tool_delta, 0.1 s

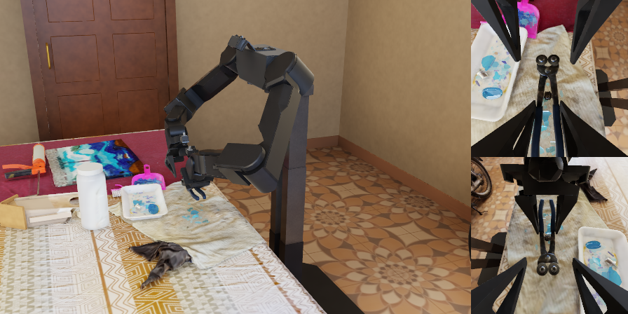R -180 686 1712, 25 70 -67, -93 -1 -36, 73. L -149 711 1645, -22 79 58, 92 -2 38, 38. Base. Camera 805, 0 34 94, 100 0 0

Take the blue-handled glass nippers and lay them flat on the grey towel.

R500500500500500500502 L507503498500502501462 B500500500
